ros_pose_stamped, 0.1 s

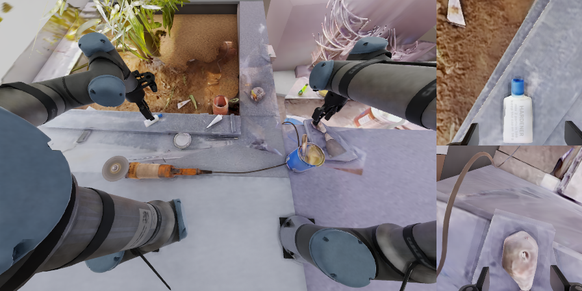R 491 -463 63, -25 -11 -96, 41 -91 0, 65. L 496 352 97, 0 0 -100, -84 -54 0, 87. Camera 116 4 648, 37 3 -93, 3 -100 -2
right_pose: {position: {x: 0.4909, y: -0.4628, z: 0.0634}, orientation: {x: 0.968, y: 0.210, z: -0.133, w: 0.026}}
right_gripper: {position: 0.0655}
left_pose: {position: {x: 0.4958, y: 0.3516, z: 0.0973}, orientation: {x: -0.877, y: 0.481, z: 0.001, w: 0.001}}
left_gripper: {position: 0.0874}

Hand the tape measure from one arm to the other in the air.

right_pose: {position: {x: 0.4926, y: -0.4628, z: 0.0848}, orientation: {x: 0.969, y: 0.210, z: -0.129, w: 0.027}}
right_gripper: {position: 0.0876}
left_pose: {position: {x: 0.4957, y: 0.3517, z: 0.0973}, orientation: {x: -0.876, y: 0.481, z: 0.001, w: 0.001}}
left_gripper: {position: 0.0873}
